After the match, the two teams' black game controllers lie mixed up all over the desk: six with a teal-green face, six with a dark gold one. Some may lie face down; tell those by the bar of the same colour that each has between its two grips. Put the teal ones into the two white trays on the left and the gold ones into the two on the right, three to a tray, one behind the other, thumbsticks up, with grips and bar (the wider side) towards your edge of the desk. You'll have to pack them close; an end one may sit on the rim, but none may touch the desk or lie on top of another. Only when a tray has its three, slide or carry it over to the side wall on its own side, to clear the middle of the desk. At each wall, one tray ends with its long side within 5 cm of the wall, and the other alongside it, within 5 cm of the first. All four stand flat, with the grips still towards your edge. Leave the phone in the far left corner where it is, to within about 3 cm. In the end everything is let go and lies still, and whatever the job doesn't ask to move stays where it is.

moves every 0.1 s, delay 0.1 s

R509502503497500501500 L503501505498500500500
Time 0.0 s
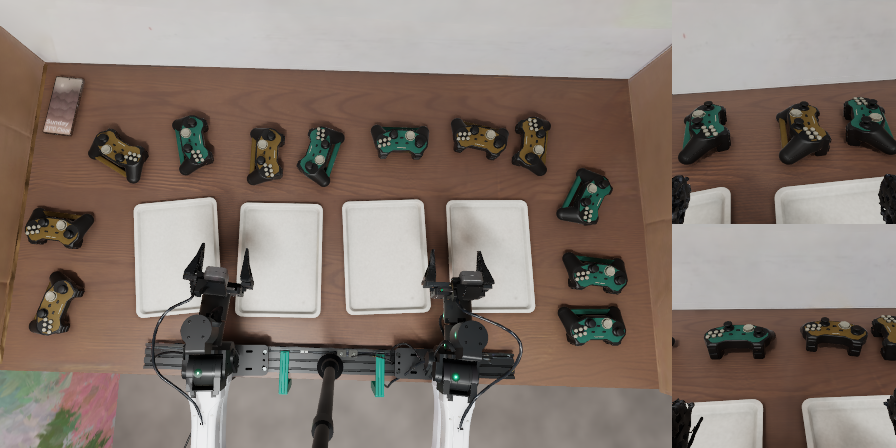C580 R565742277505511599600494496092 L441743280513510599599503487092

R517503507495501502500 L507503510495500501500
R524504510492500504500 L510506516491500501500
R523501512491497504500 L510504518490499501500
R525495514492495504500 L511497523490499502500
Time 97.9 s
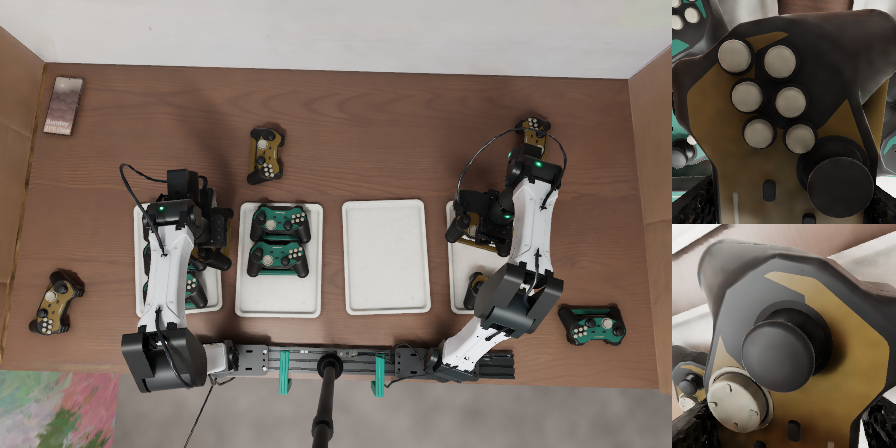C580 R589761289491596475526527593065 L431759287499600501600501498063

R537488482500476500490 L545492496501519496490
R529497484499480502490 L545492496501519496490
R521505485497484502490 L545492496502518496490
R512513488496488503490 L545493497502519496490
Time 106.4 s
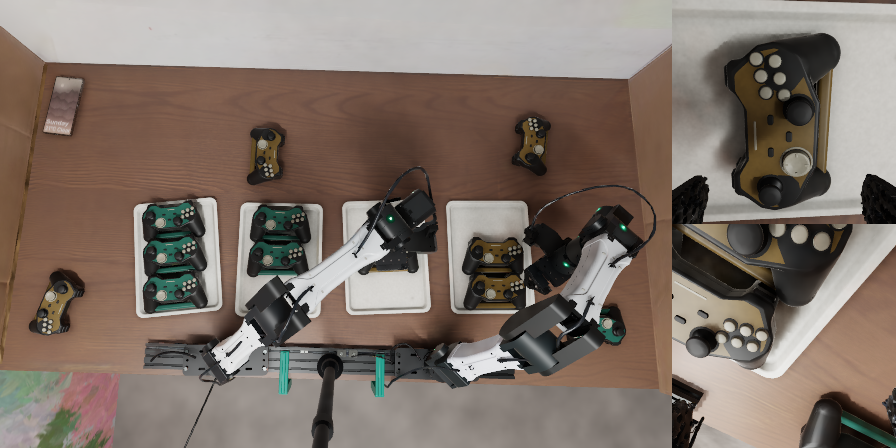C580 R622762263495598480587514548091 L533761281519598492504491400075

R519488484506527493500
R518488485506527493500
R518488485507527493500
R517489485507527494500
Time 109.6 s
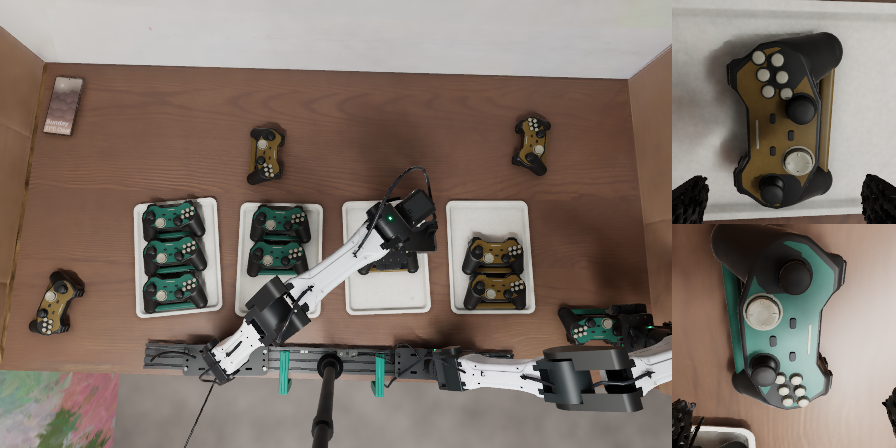C580 R658764230501600506504506400091 L533761281519598492504491400075

R502504501502503500500
R500507501502502501500
R499506501
R498505501
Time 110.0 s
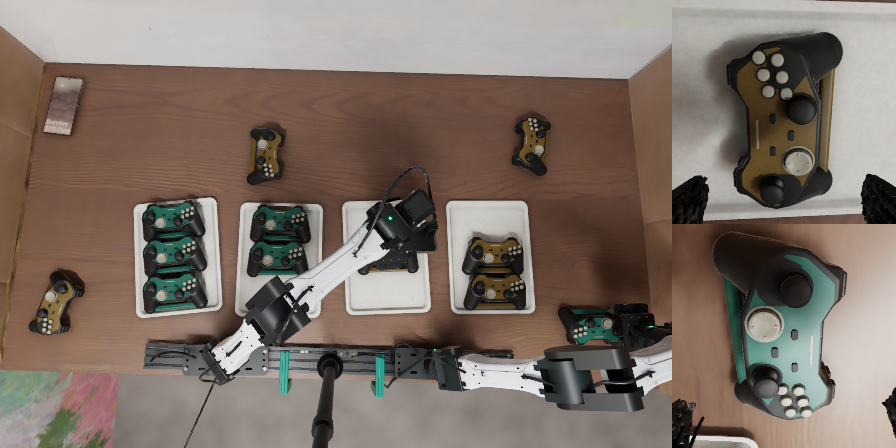C580 R659765231501600506503506400091 L533761281519598492504491400075

R499502501
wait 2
R500507501
R500514501
R499522502501502501500
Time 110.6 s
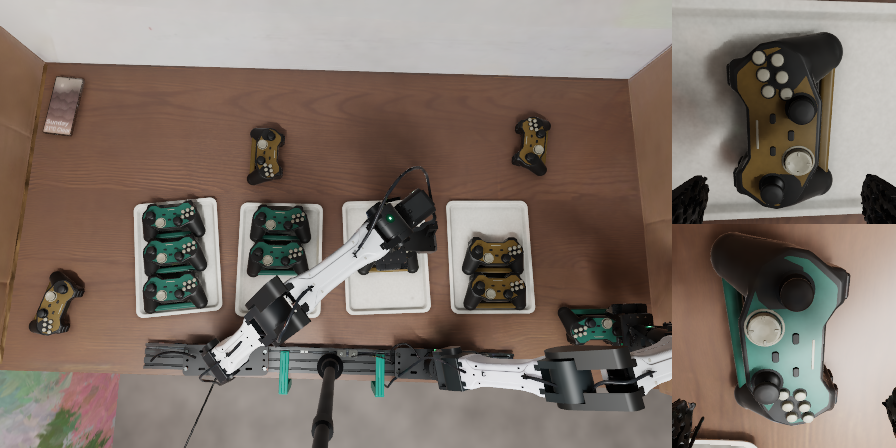C580 R660767231502600507502507400091 L533761281519598492504491400075

R498526503
R498526503
R497522503
R498514503
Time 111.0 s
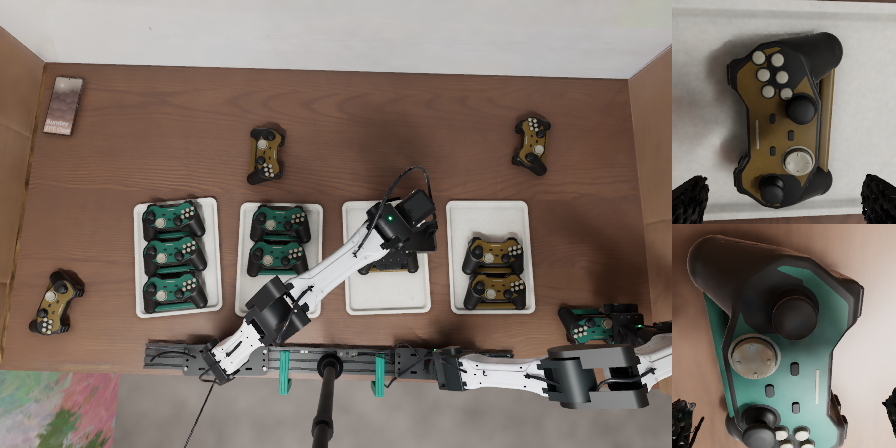C580 R660776231502600507501507400091 L533761281519598492504491400075

R498511504
R499511504
R498511504
R497508504
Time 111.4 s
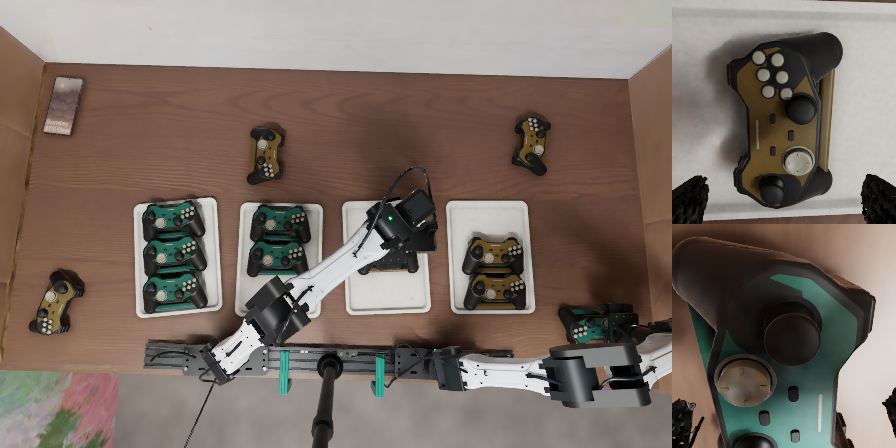C580 R660779231502600507500507400091 L533761281519598492504491400075

R498507504501500501487
R499507504501500500487
R498508504501500500493
R497508503
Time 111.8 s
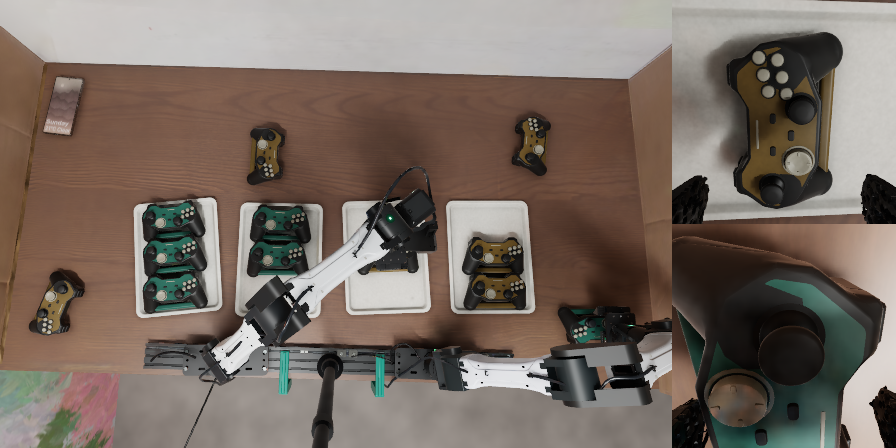C580 R660782231502600508500508400078 L533761281519598492504491400075

R498506503
R498504503
R499502504
R499501504
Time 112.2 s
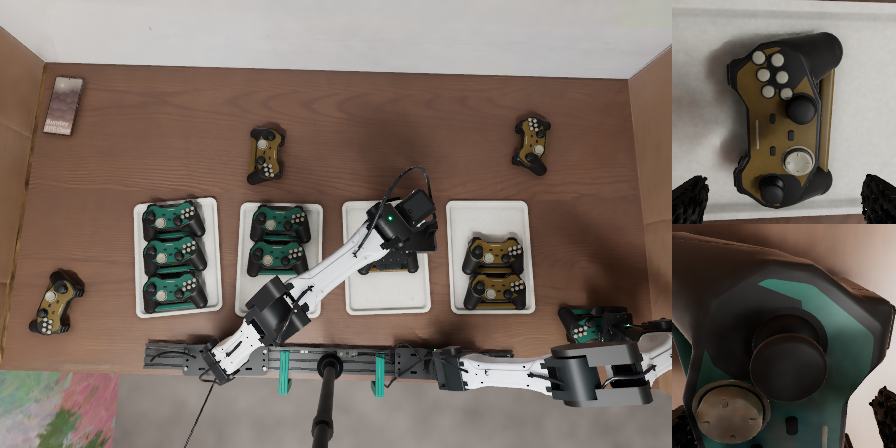C580 R659783231502600508499508400078 L533761281519598492504491400075

R499501503
R499501503
R499500503
R499500502500499501460
R499500502500499501460
R500500501499500500460
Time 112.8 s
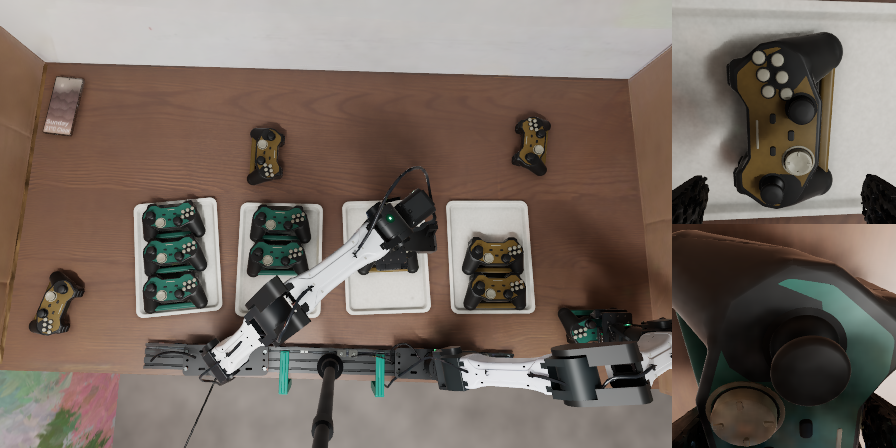C580 R659783231502600509499509400063 L533761281519598492504491400075

R500500500499500500460
R500501500499500500460
hold
hold
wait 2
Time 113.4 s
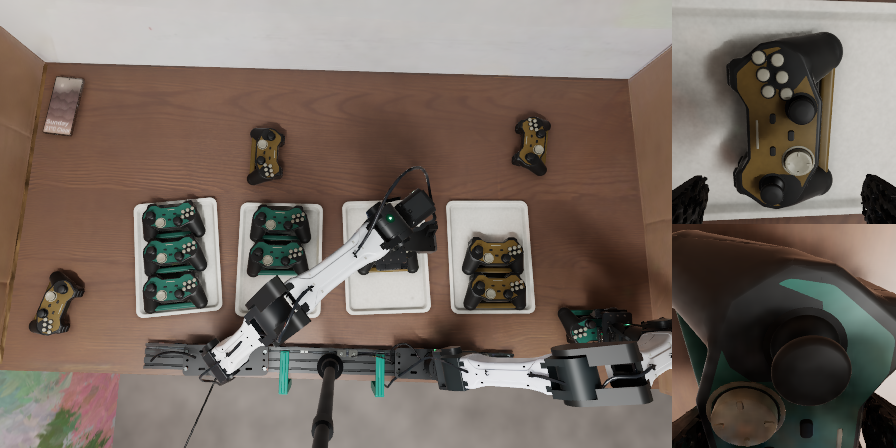C580 R659783232502600509499509400063 L533761281519598492504491400075

R500490500 L489500503499493500517
R500479500 L479501506497487501517
R501465500 L465501508496480503508
R508453500500500496490 L461493510497476502500
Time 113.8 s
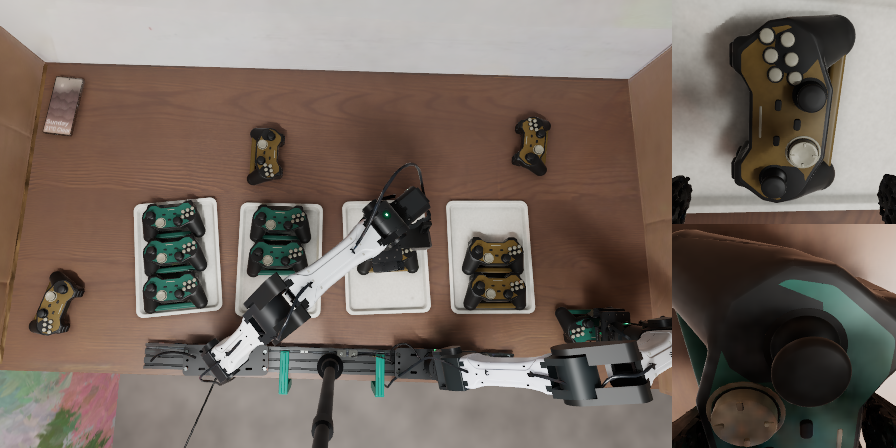C580 R656782232495600508499508400063 L527765283515598490515487402091

R514443500501500493490 L460485509498475501500
R516437500502500491490 L459485509499474501500
R510438507502495489490 L459488507499474501500
R503440514502491488490 L458491506499474502500
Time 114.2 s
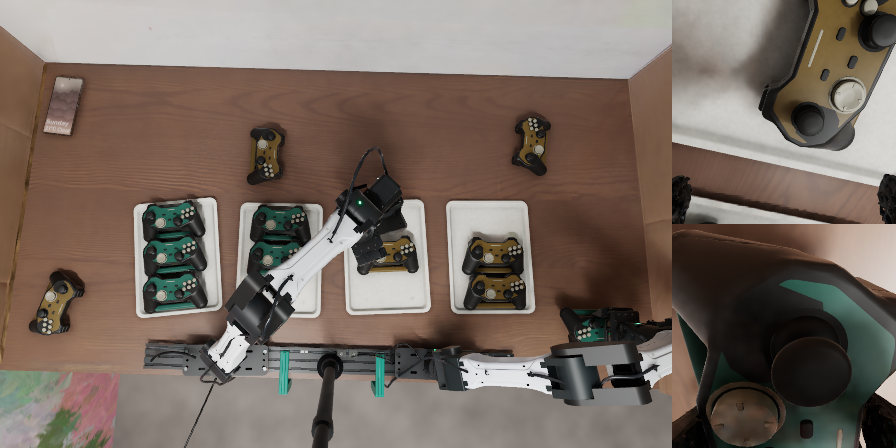C580 R656771232492599507499507400063 L514764287515598490541485410091

R494451524501486488490 L457492505499474502500
R489461529501481488490 L457492505499474503500
R483470529501479489490 L456492505500474503500
R476478526501479492490 L456493504500474503500
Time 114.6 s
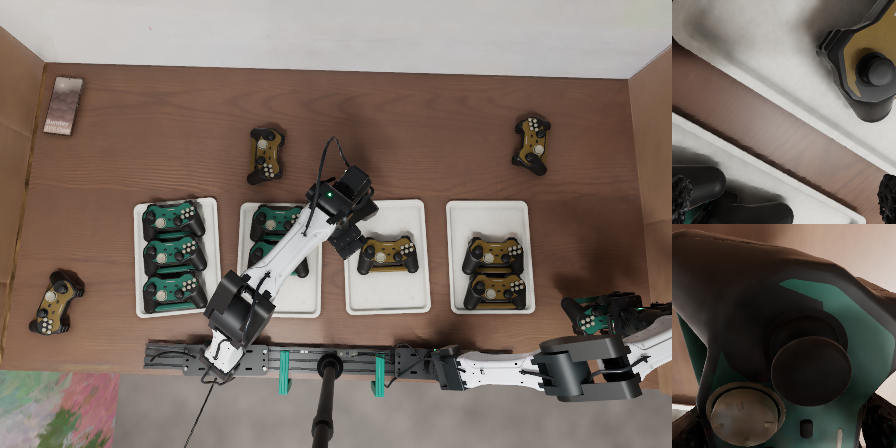C580 R651763243495600506516507401063 L500763290514598490565483426091

R475481524501479492490 L455493503500474503500
R475481524501479492490 L455493502500474504500
R474481523501479492490 L456494501500474504500
R474481523501480492490 L456495500500474504500
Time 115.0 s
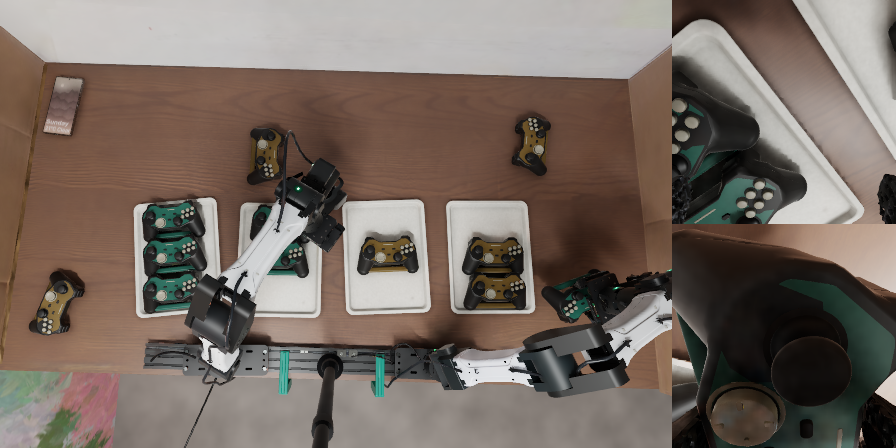C580 R640763253495600505537506407063 L486763292514599491584484448091

R473482522501480492490 L455495499500474504500
R473482522502480492490 L454495499501474504500
R472482520502480493490 L455495498501474504500
R471482519502481493490 L455496497501474504500
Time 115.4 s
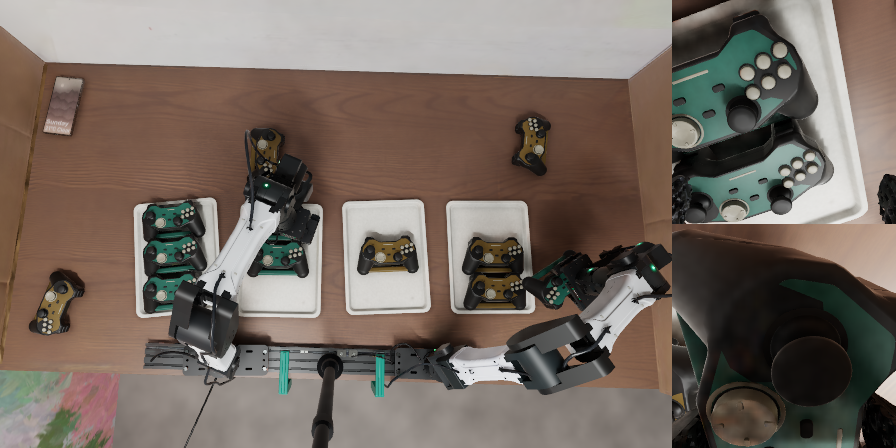C580 R629763262495600502555505417063 L471762293512599492596486474091

R471483518502481493490 L455496495500474504500
R470484518503481493490 L455497494500474505500
R470485517503481494490 L455497494500475505500
R469485517503481494490 L455497492500475505500
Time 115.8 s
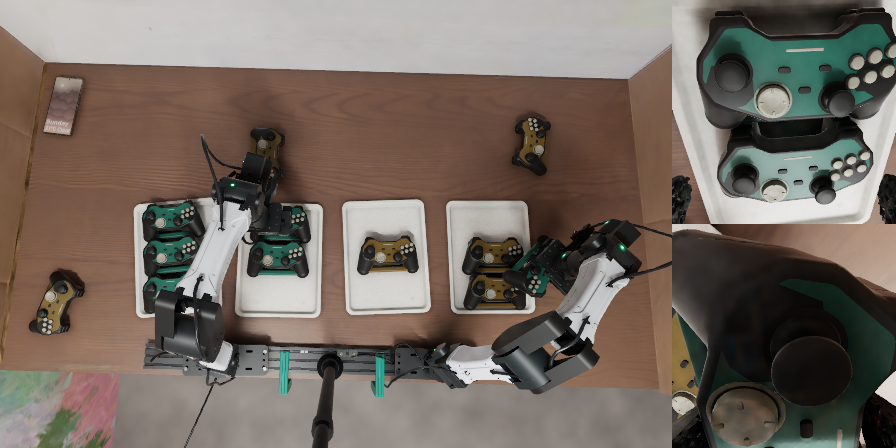C580 R617762269496600500571503430063 L457762294511599494599489502091

R469485516503482494490 L455497491500475505500
R468485514503482495490 L455497489500475505500
R468485513504482495490 L456498488500475505500
R468486513504482495490 L456498487500474505500
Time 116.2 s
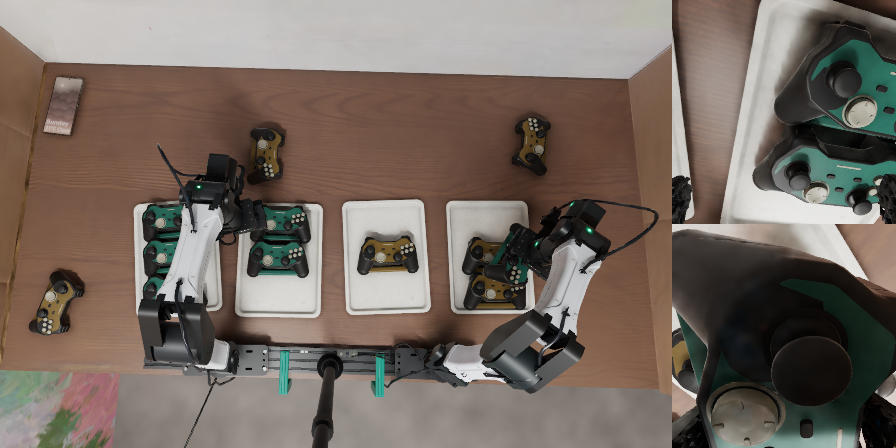C580 R605762275496600499584502445063 L442762293510599495595492530091

R467486512504482496490 L456498487500474505500
R467487511504482496490 L457497487500475505500
R466487510504483496490 L457498486500475505500
R465487509504483496490 L458498485500475505500
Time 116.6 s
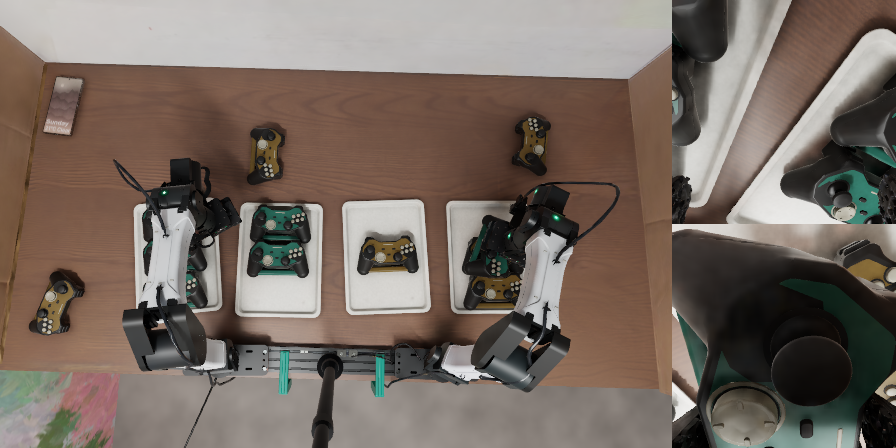C580 R593762280497600497592502461063 L430762291509600497584494553091

R465487508504483497490 L458498483499475505500
R465487507504483497490 L458498483499475506500
R465487505504484498490 L458498483500475506500
R465487504504484498490 L459498482500475505500
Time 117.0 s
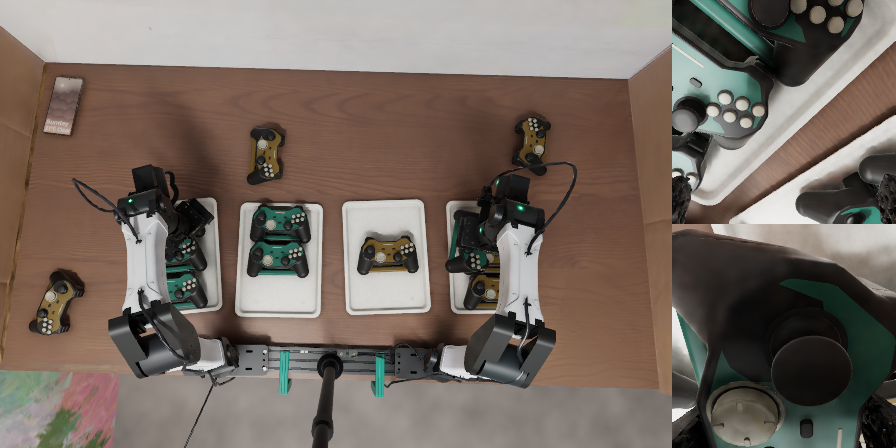C580 R577762284498600497598501482063 L414762288507600498563498577091

R464487503504484498490 L459498482500475505500
R464487502504484499490 L460497482500475505500
R464487501504484499490 L460497483500475506500
R464487501504484500490 L459497484500475506500
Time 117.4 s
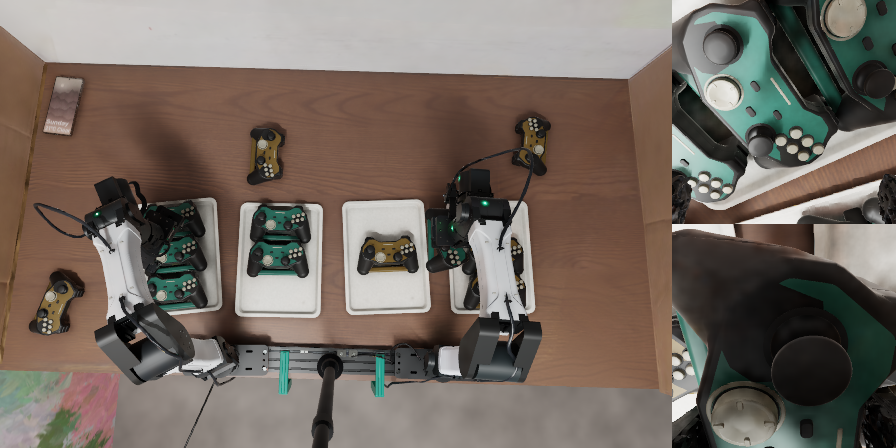C580 R563762286499600496600501501063 L400762283506600498539499592091

R464487501504484500490 L457497485500475506500
R464486502504484500490 L456498486500475506500
R463486503504484501490 L457499485500475505500
R462486505504484501490 L458498484500475505500
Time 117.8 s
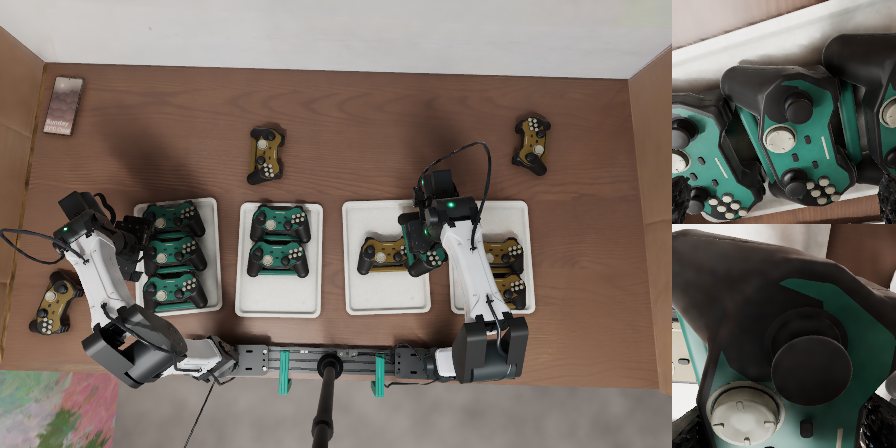C580 R550762284500600494598501520063 L387762278503600500512500599091

R461487505504485502490 L458498483500475505500
R461489503503484502490 L458498482500475505500
R461489502503484502490 L459498481500474505500
R460489502503484503490 L459498480500474505500
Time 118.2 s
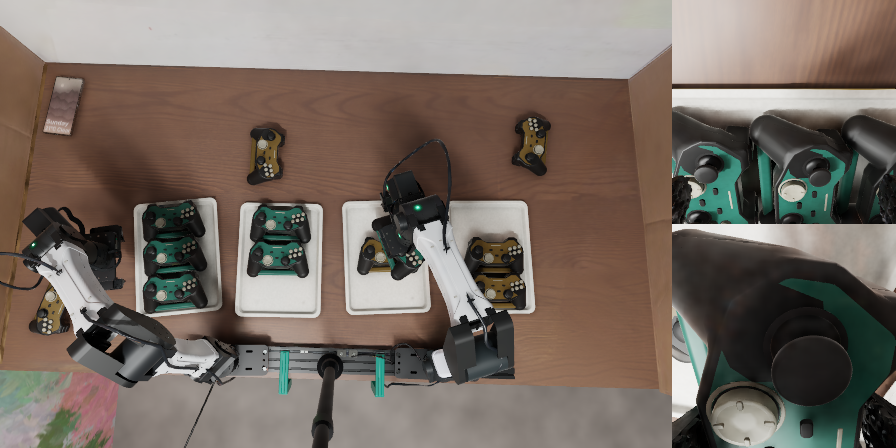C580 R536761283502600493593501538063 L373761272501600501484499599091

R459488500503483503490 L460498480500474505500
R459488499503483503490 L460498479500474505500
R459488497503483504490 L461498478500474504500
R459488497503483505490 L461498478500474504500
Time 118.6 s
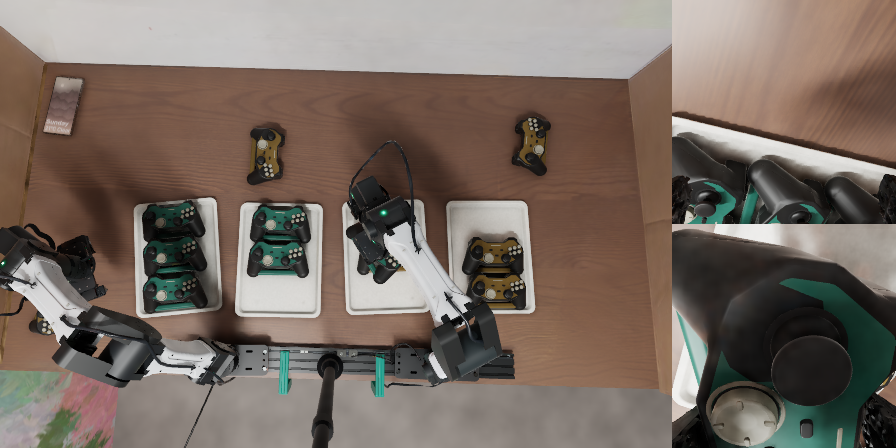C580 R524761282503600493586501552063 L362761267499600502460498591091

R459488495502482505490 L463498478500474504500
R458488494501482505490 L466499478500474503500
R458489491501481505490 L470498479500475503500
R457489490501481506490 L473498480500476503500
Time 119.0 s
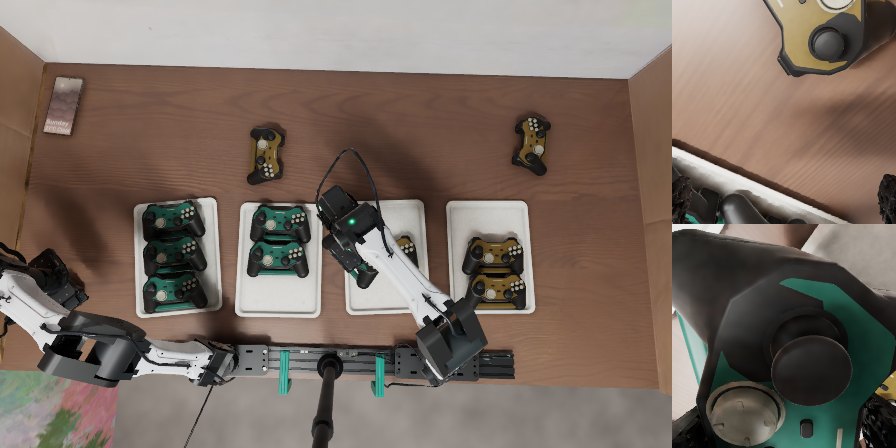C580 R511761278504600493574502567063 L349761260496600503436495577091

R458488489501481506490 L477498482500477502500
R458487488500481507490 L478499483500478502500
R459487487500481507490 L480499484500480502500
R459488485500481507490 L483499484500481501500
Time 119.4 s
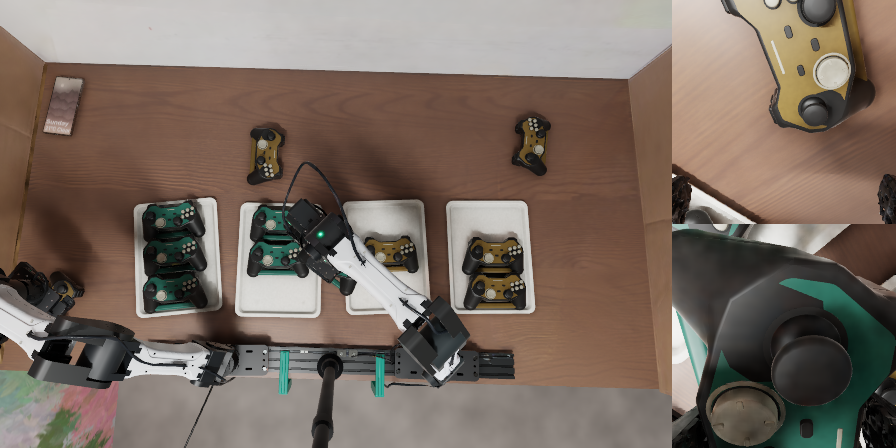C580 R496761273503600492558504582063 L340761255493600504418492557091

R459488483500481507490 L485499486500483501500
R460488482499481506490 L486499487500484501500
R460488481499480507490 L488500488500485501500
R461488481499480507490 L489501489500486501500
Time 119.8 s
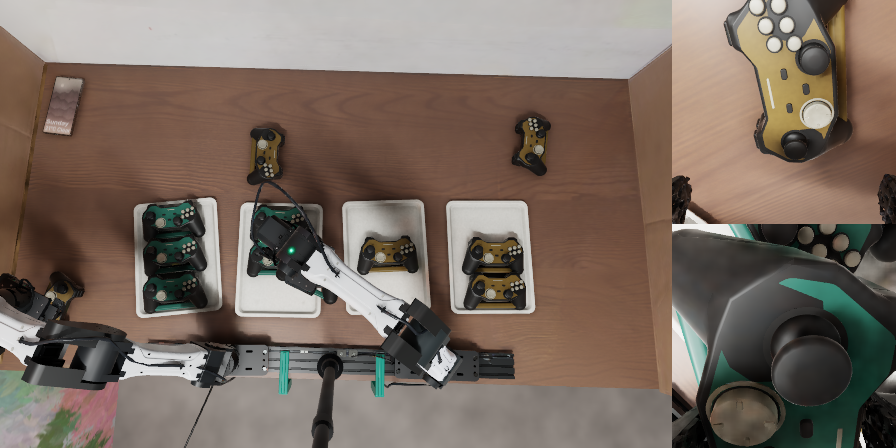C580 R483761266503600491540507591063 L335761251491600504410490542091

R462487479499480507490 L492504491500489500500
R464487480499481507490 L494506494499492500500
R473488486499485507490 L496505496499495500500
R478488489499487507490 L498505497499497501500
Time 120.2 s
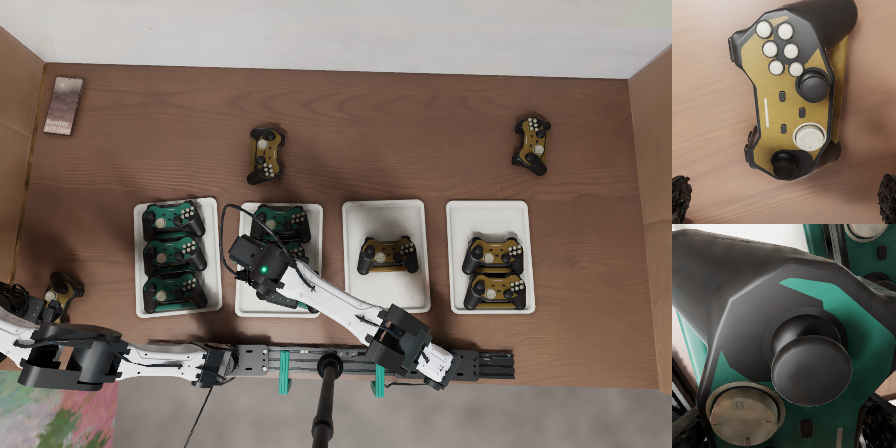C580 R473761259503600491522509597063 L333763249492600504406492533091

R481488490499488506490 L498504497
R480488490499489506490 L498505497
R482489491499490506490 L501506496
R486492494499492506490 L502507496
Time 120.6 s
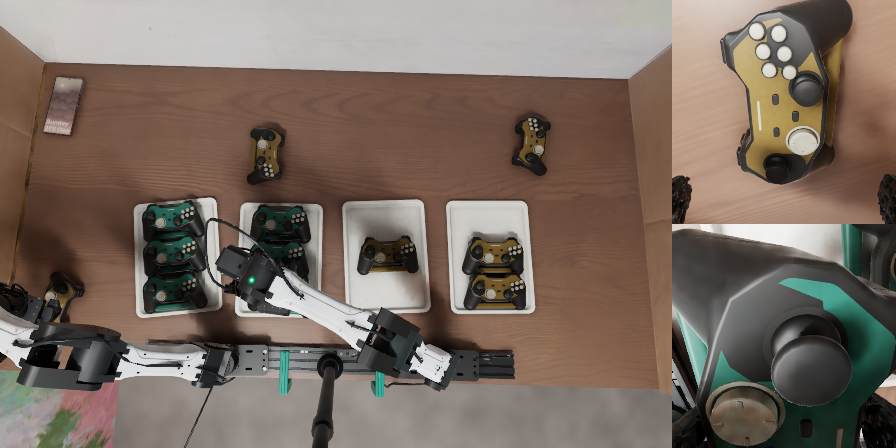C580 R469762255503599490513509599063 L332763249490599504406490532091

R489493498499494506490 L503508496
R489495499499495506490 L504509496
R489496499499495506490 L505510496
R488497498499495506490 L505510496498499498500
